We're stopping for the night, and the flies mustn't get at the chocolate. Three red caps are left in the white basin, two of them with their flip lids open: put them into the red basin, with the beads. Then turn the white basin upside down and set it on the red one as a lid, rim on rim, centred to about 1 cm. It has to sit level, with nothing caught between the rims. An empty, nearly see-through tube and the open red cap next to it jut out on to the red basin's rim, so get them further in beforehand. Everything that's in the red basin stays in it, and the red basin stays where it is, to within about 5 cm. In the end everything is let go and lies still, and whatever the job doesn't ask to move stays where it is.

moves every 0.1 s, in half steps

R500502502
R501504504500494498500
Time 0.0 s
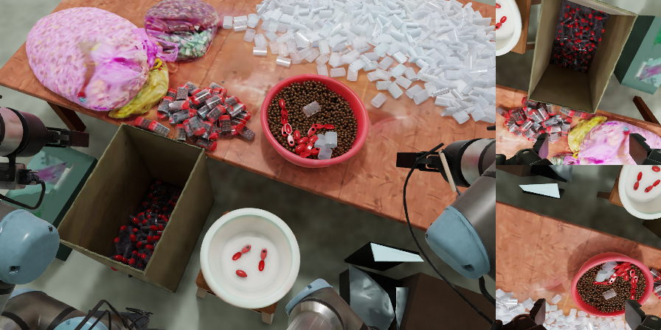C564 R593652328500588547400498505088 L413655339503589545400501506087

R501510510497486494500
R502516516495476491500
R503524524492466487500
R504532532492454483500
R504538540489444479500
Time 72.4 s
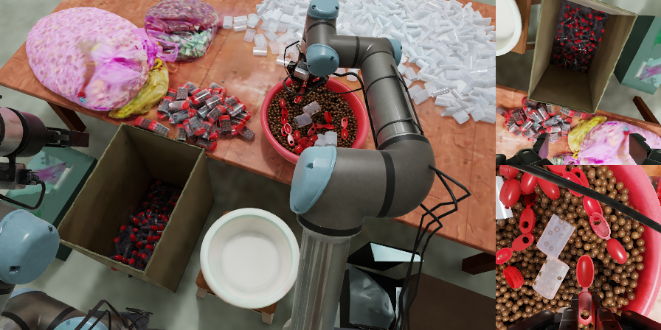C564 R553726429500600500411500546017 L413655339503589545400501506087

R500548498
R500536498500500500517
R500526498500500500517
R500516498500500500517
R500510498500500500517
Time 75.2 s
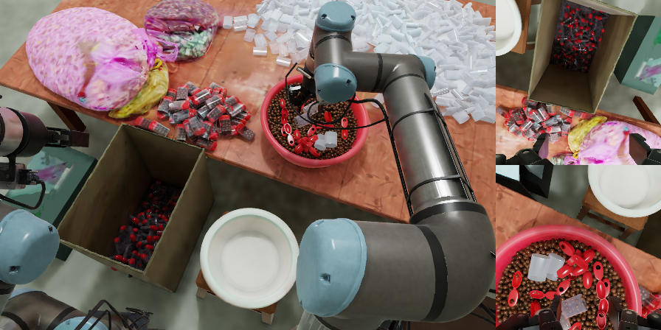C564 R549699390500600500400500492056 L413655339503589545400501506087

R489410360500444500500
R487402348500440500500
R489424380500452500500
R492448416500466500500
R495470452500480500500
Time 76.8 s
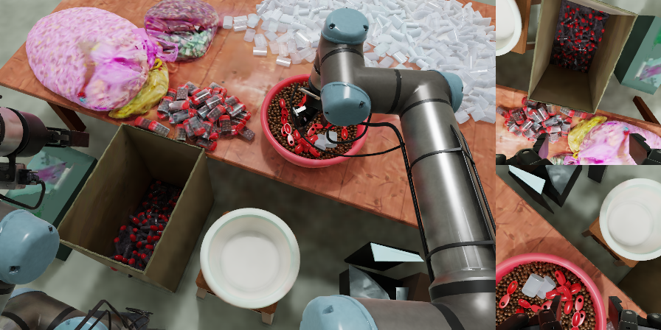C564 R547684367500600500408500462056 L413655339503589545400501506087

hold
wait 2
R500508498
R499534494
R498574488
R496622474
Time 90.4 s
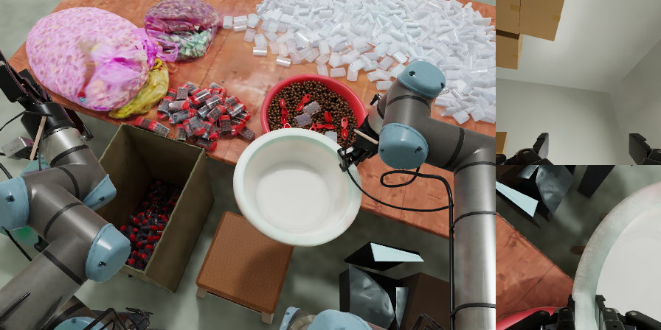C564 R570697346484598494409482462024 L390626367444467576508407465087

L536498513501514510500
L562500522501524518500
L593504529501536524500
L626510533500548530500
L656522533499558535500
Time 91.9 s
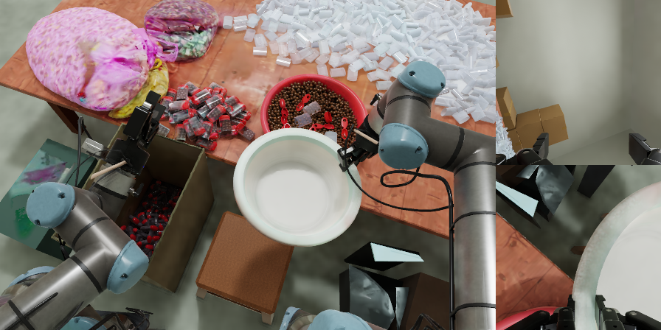C564 R570697346484598494409482462024 L462652365545474586510406467087

L652640376462580519500
L651652352456584518500
L614622375464566515500
L602622363461566513500
L587616355460564514500
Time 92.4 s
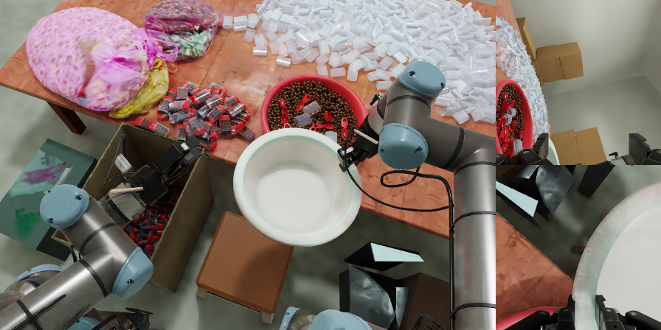C564 R570697346484598494409482462024 L482672346576494565508402481087

L577616344457564512500
L567608341455562512500
L552594351459556512500
L537576374465546509500
L523554406473534508500
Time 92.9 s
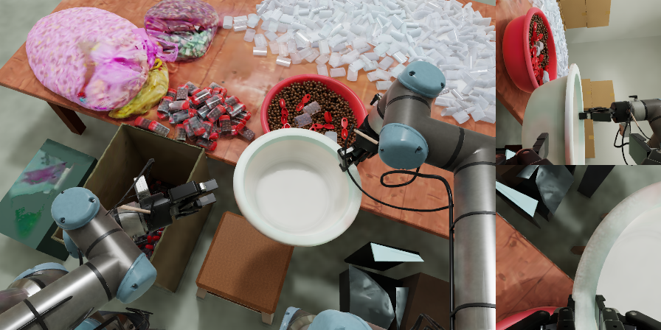C564 R570697346484598494409482462024 L492687324592510539511401499087

L511534438482520504500
L505520463488512504500
L503510481494506501500
L501504490
L501502496
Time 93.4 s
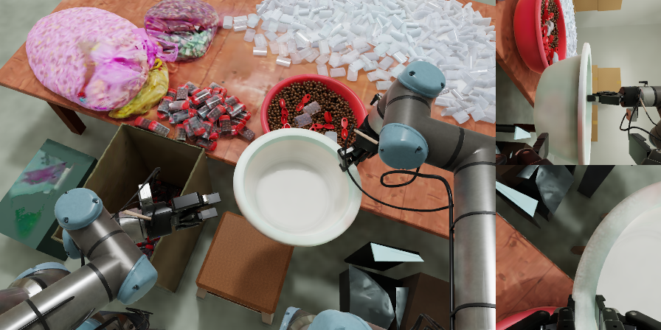C564 R570697346484598494409482462024 L493690318594514532513401504087

hold
hold
hold
hold
L506502503500500500460
L515506506500500500460
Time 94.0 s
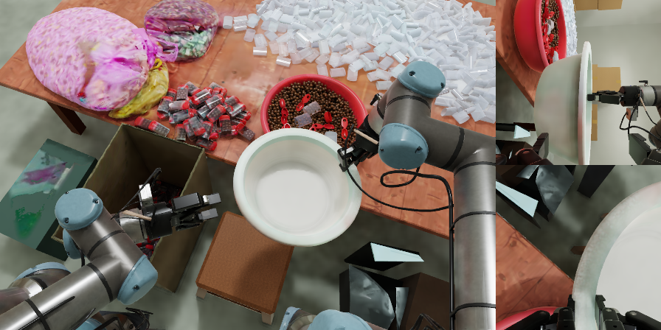C564 R570697346484598494409482462024 L493690318594514531513401504087

L521508509500500500460
L528508512
L524506511500500500460
L524504513500498500473
L524504511500498500485
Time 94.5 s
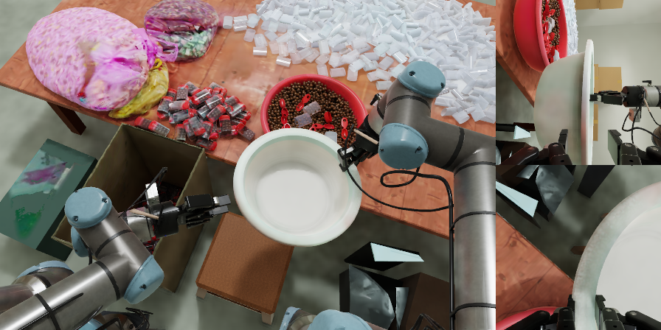C564 R570697346484598494409482462024 L496692319594514531513401505042

L520504511500498500485
L521502509
L521502509
L519500509
L519500509
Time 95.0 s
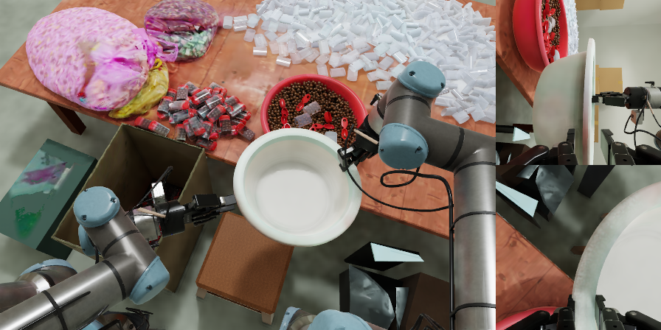C564 R570697346484598494409482462024 L499693321594514532513401505032

L519498509
L517498508
L515498508
L515498506
L513496506
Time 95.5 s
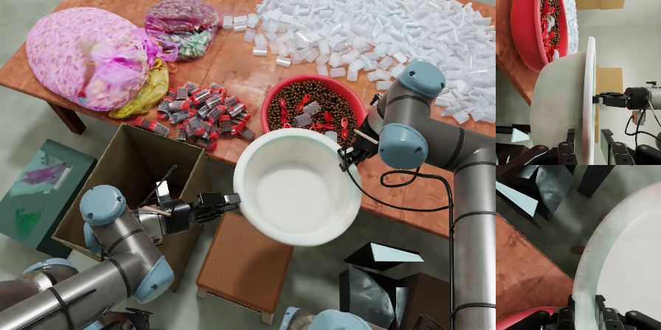C564 R570697346484598494409482462024 L502693321594514532513401505032

L513496506
L511496507
L511496505
L509496505
L509498505
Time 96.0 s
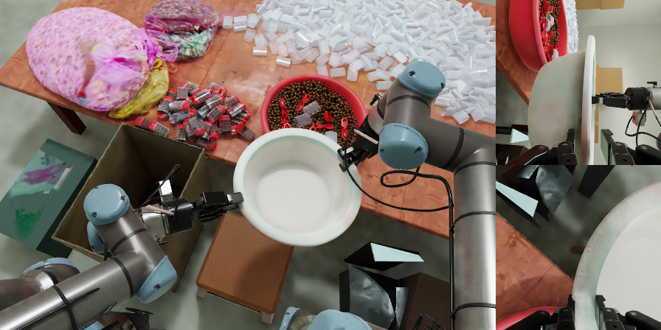C564 R570697346484598494409482462024 L503693322594514532513401505032

L509498505
L509498505
L509496505
L509496505
L509496505
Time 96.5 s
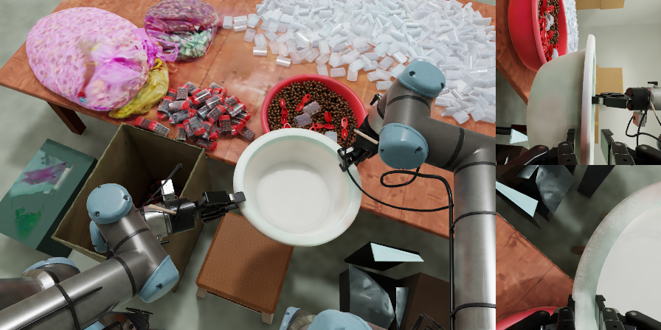C564 R570697346484598494409482462024 L504693322594514532513401505032

L509496505
L509498505
L506498503
L505498503
L505496503
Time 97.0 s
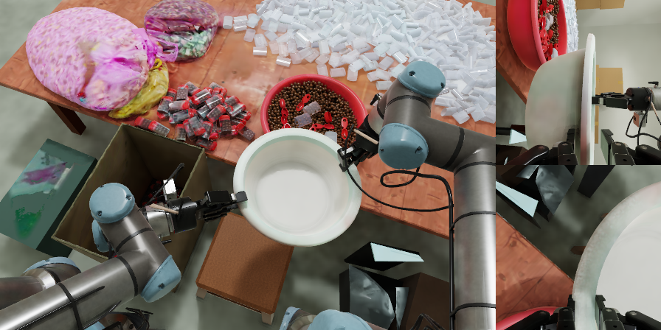C564 R570697346484598494409482462024 L506693323594514532513401505032

L502496502502500500468
L502496502502500500468
L500496502502500500468
hold
L500498502500500500481
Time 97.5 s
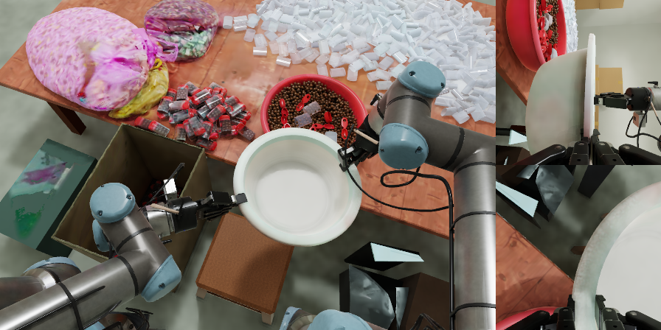C564 R570697346484598494409482462025 L506693323594514532513401505005

L500498502500500500495
L500498500500500500495
L500498500500500500495
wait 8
R498500500498500500532
R498500500498500500532
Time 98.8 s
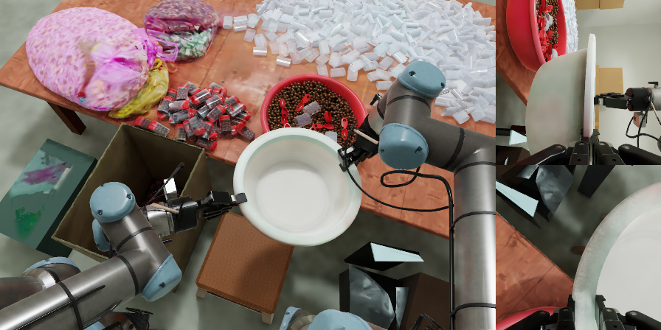C564 R570697346484598494409482462024 L506693323594514532513401505004

R498500500498500500532
R498498500500500500532
R500498500500500500531
R500498500500500500515
hold
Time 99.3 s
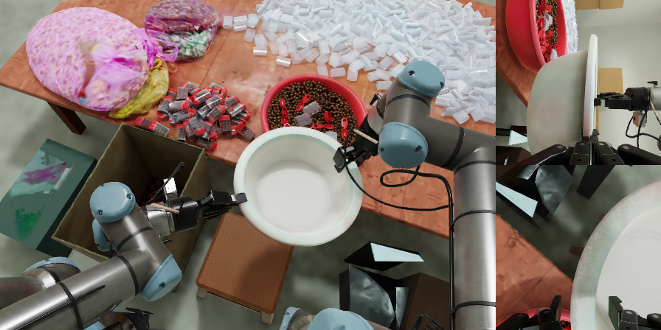C564 R570697346483598493409482462056 L506693323594514532513401505004

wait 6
R500488500
R500476500
R500464500
R500456500
R500458500
R504458501502500500500
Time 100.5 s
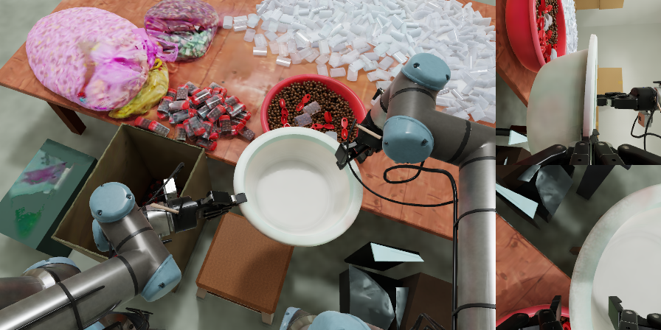C564 R570692346483598493409482462056 L506693323594514532513401505003

R508458501504502501500
R512456500506502501500
R516454500508502503500
R514458500508500503500
R520462499511500505500 L500496500499500504497
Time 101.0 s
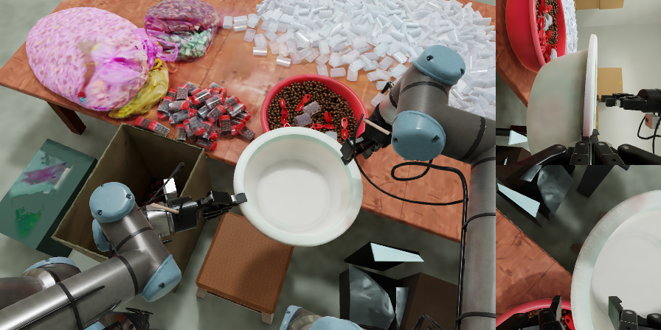C564 R572686346483598496409482462056 L506693323594514532513401505003

R524466499513500506500 L498490500495500511497
R530466498515502506500 L498486500494498515497
R534468499517502508500 L496480501494498517497
R536468497519502507500 L496478499493498519497
R534472499517502508500 L496478499495498519497
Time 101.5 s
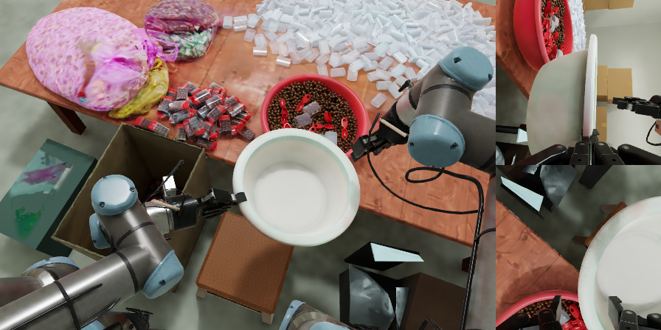C564 R576680346479598504410482461056 L505691323592522532521402508003

R536472499519502507500 L496478499493498519497
R536472499519502507500 L496478499493498519497
R538472499519502509500 L496478499493498519497
R538472499519502509500 L496478499493498519497
R540472498519502509500 L494476499493498519497
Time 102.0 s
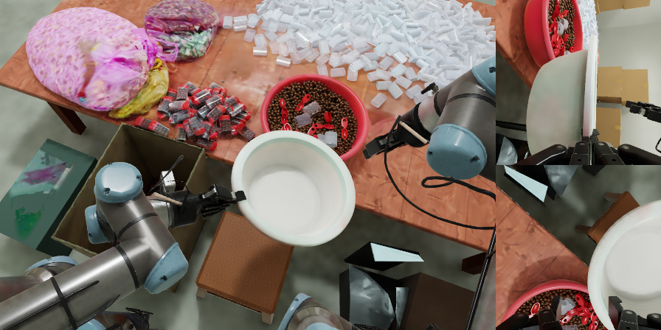C564 R582676346475596514410482460056 L505688323589533532530405512003

R538472499519502509500 L494476501493498519497
R538472499519502509500 L494478501493498519497
R538472497519502509500 L496478501493498519497
R538472497519502509500 L496478499493498521497
R540472496519502509500 L496478499493498521497
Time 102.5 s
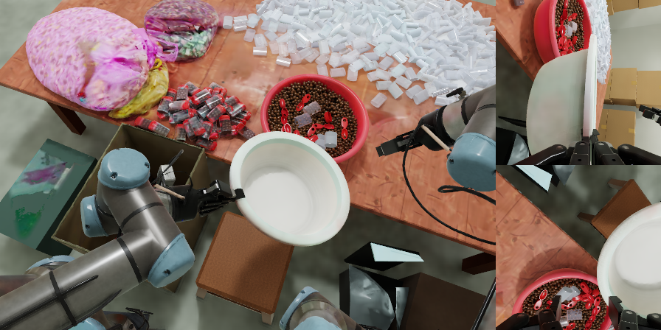C564 R587671346471593524410482459056 L504685323585543531539410516003

R540472498519502509500 L496478499493498521497
R538472499519502509500 L494480499493498519497
R538472499519502509500 L494480499493498519497
R538472499521502509500 L494480499493498519497
R540472496521502509500 L496478499493498519497
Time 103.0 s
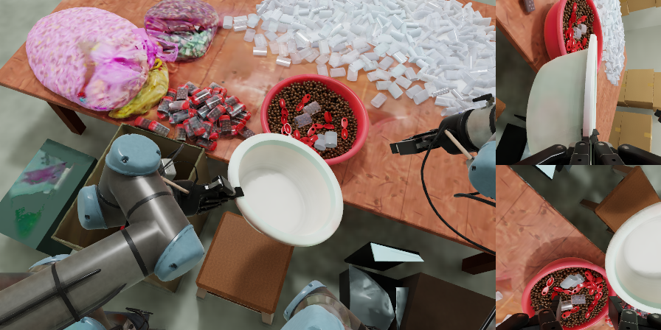C564 R593667346467588534411482459056 L503682322580553530548415520003

R540472496521502509500 L496478499493498521497
R540472496519502509500 L496478499493498521497
R538472499519502509500 L496478499493498521497
R538472499519502509500 L494480499493498519497
R538470499519502507500 L494480499493498519497
